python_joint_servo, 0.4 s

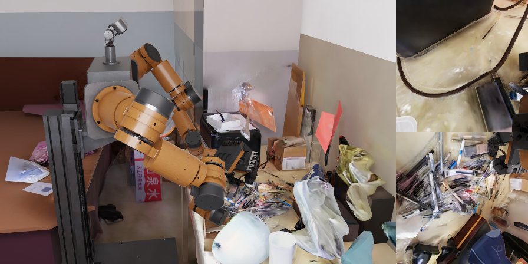R joints 146 -81 -42 53 -60 -103 -37, 453 -75 222, 55 38 -74, -81 4 -58, 24, tips -97 -80 142, -87 -102 145, -62 -118 142, -37 -90 42, -19 -109 33. L joints -130 -95 -19 39 71 -47 82, 550 115 22, 17 24 -96, 98 7 19, 9, tips -98 83 140, -81 93 136, -53 102 134, -37 90 42, -18 109 35. Camera 32 -1706 984, 13 93 -34, 99 -14 0
right.servo_j([2.550, -1.419, -0.732, 0.926, -1.053, -1.799, -0.653])
right.gripper.move(0.024)
right.move_thumb(-0.097, -0.080, 0.142)
right.move_index(-0.087, -0.102, 0.145)
right.move_middle(-0.062, -0.118, 0.142)
right.move_ring(-0.037, -0.090, 0.042)
right.move_little(-0.019, -0.109, 0.033)
left.servo_j([-2.275, -1.655, -0.323, 0.675, 1.239, -0.824, 1.423])
left.gripper.move(0.009)
left.move_thumb(-0.098, 0.083, 0.140)
left.move_index(-0.081, 0.093, 0.136)
left.move_middle(-0.053, 0.102, 0.134)
left.move_ring(-0.037, 0.090, 0.042)
left.move_little(-0.018, 0.109, 0.035)

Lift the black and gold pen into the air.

right.gripper.move(0.023)
right.move_thumb(-0.098, -0.080, 0.142)
right.move_index(-0.087, -0.103, 0.145)
right.move_little(-0.019, -0.109, 0.034)
left.servo_j([-2.266, -1.589, -0.291, 0.776, 1.196, -0.834, 1.453])
left.gripper.move(0.008)
left.move_index(-0.081, 0.092, 0.136)
left.move_middle(-0.053, 0.103, 0.134)
left.move_ring(-0.037, 0.091, 0.042)
left.move_little(-0.018, 0.109, 0.036)
